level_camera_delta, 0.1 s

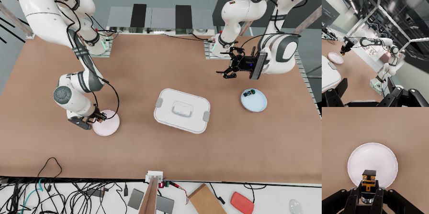R -372 811 210, 0 100 0, -90 0 44, 31. L 293 557 430, -100 -1 4, 3 -71 71, 89. Camera 933, 0 95 33, 100 0 0

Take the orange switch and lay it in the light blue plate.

R548461518502502490469 L500500500500500500500
